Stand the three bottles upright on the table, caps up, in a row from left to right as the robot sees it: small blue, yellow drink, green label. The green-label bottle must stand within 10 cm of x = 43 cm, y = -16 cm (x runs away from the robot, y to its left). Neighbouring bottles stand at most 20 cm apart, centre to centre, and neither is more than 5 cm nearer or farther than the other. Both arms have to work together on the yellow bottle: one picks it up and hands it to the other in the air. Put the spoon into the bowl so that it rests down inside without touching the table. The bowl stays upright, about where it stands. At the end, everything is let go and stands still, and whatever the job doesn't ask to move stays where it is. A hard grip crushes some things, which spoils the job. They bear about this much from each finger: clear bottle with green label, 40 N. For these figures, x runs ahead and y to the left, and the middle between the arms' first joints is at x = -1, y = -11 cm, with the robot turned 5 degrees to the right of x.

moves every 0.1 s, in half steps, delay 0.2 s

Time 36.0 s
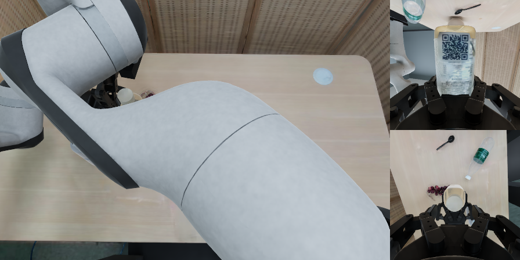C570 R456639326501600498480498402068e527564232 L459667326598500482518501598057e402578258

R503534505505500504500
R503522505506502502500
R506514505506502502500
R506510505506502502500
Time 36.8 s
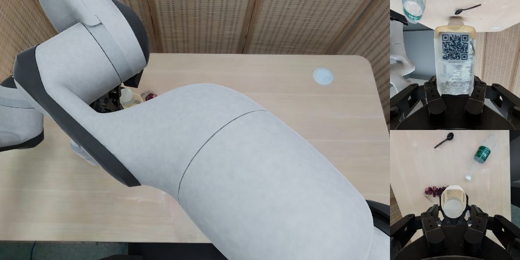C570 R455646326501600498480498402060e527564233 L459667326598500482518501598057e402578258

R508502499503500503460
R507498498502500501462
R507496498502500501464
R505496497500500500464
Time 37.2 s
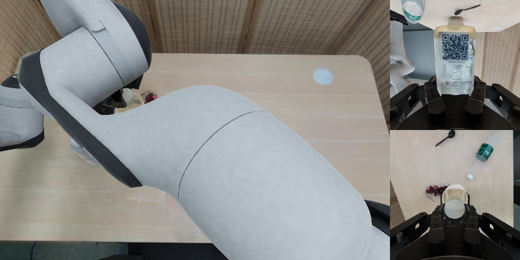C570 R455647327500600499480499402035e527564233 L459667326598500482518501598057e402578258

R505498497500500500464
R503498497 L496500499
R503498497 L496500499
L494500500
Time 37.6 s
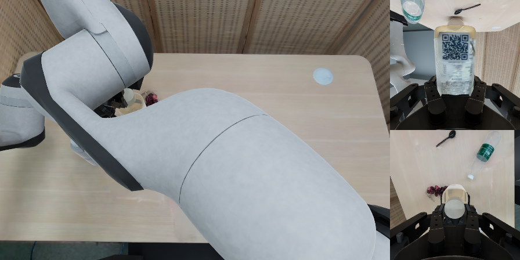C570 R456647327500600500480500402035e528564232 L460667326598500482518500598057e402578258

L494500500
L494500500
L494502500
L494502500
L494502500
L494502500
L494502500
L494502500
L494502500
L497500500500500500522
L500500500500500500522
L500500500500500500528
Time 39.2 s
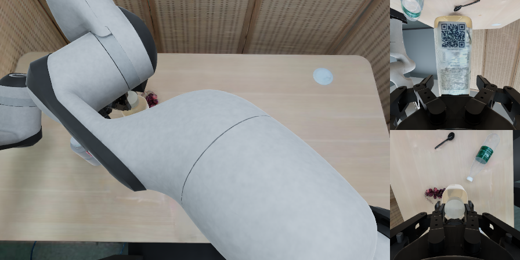C570 R458649326501600499480499402035e528563232 L458665326598498482518499598084e401578258

R486488504 L514516496
R487494502 L514516496
R490500502 L514516496
R493502502 L511516496
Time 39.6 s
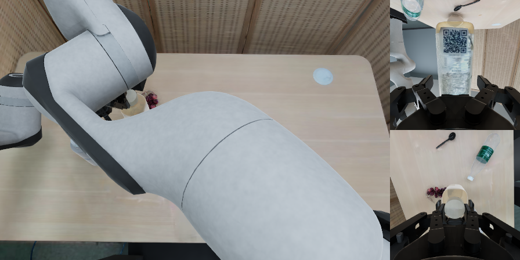C570 R457647326500600500480501402035e528563231 L458665326598498482518499598085e402578258

R496504502 L505512497
R497504503 L501508498
R497504503 L483502501
R497504503 L471496504
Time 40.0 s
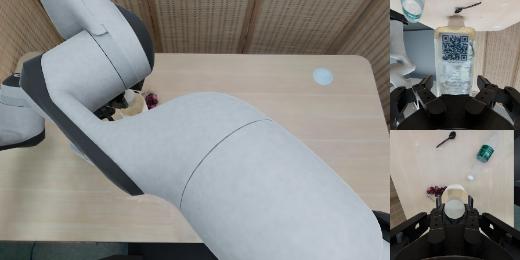C570 R457646326500600501480501402035e528563231 L460667326598500481519500598085e402578258

R497504503 L444490510
L420484514
L391476520
L373468526501506498500
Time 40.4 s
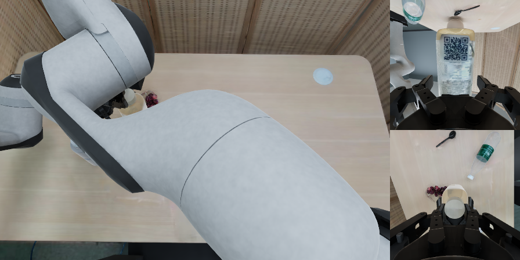C570 R456647326500600500480500402035e528563231 L457667326598501483517501598085e401579258

R484510481 L366468528500508500500
R470520464 L372472527502510501500
R444546436 L392480522502512501500
R428568415 L412486517500512500500
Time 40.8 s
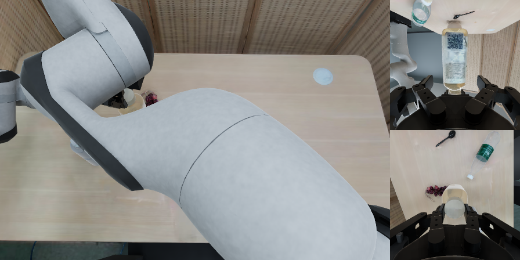C570 R455647326500600500480500402035e527564232 L440663330599503483517500599085e396579257

R441592418 L438490511498512499500
R465608431 L455494506498510499500
R492608457 L472496502500510497500
R511602478506502502490 L482496500500508497500
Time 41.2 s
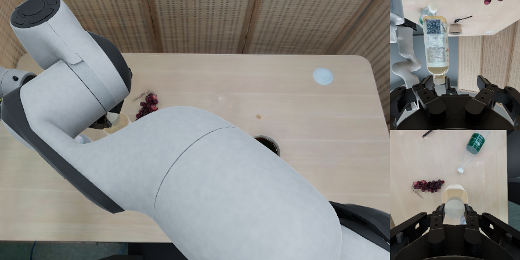C570 R444656314500600497481497402035e525564232 L428661332598505482518500598085e392582258

R518584494507502501490 L486494498498508496500
R516568503509500502490 L486494498498506496500
R516552506510500501490 L487494497500506497500
R515540507510500501490 L487494497500506497500
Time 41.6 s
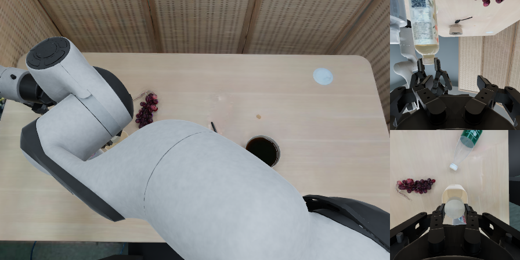C570 R443671309499600496480496402035e524565233 L426661333598505481519500598085e392583259

R515536507508500499490 L487494500
R513534506508500499490 L490498499
R513534506508500499490 L494500500
R512532505508500499490
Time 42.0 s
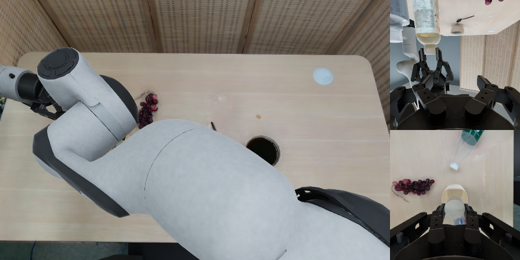C570 R443676309499600496480496402035e523566235 L425660332598504478522500598085e391584260

R512528505508500499490
R512524505508500499490
R510520503508500499490
R510516503508500499490
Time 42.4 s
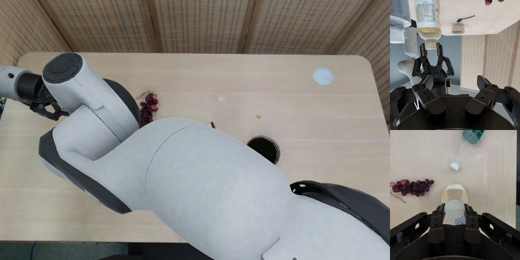C570 R443679309499600496480496402035e523567237 L424661332597504478522500598085e391585260

R510514503508500499490
R510510503508500499490
R510510503508500499490
R510508503508500499490
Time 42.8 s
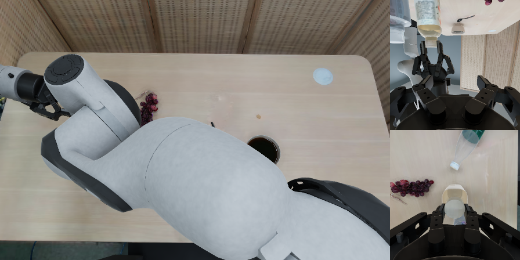C570 R443680310499600496480496402035e523567237 L424661332597504478522500598085e391585260

R510508503508498499490
R510506501507498501490
R511506496
R511506496
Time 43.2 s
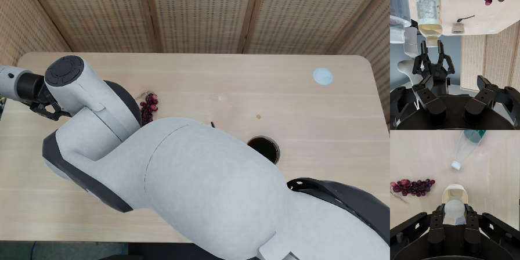C570 R443680310499600498480498402035e523567237 L424661332597504478522500598085e391585260

R511506496
R510508498
R508508499
R507508501
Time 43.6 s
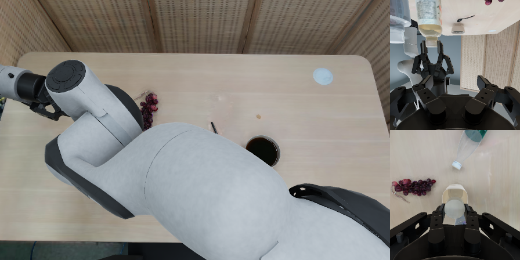C570 R444680310498600500480500402035e523566236 L425661332597504478522500598085e391585260

R507508501
R506508502
R500504503497500497526
R496500505496500499526
